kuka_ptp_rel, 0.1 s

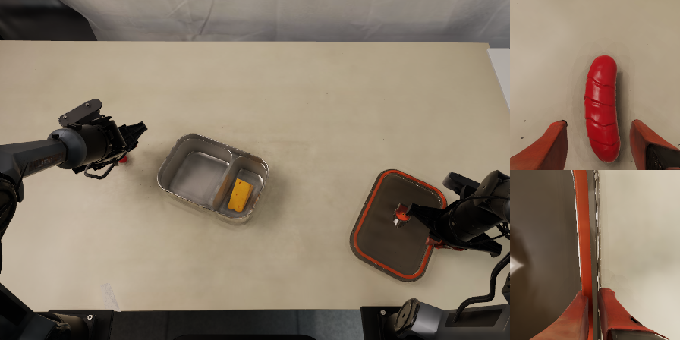R joints -29 91 -31 1 37 -1, 172 -396 40, -2 1 -100, -51 -86 0, 9. L joints -14 108 -52 53 32 -99, 379 280 55, 41 33 -85, 63 -78 0, 44. Camera -16 -34 738, 45 0 -90, -1 -100 0

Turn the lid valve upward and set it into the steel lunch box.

R: PTP_REL {A1 1.56, A2 -1.44, A3 -0.28, A4 -1.59, A5 -2.70, A6 2.15}
R: GRIP(0.0)
L: PTP_REL {A1 -0.58, A2 -1.98, A3 -0.02, A4 -5.11, A5 1.75, A6 6.46}
L: GRIP(38.6)
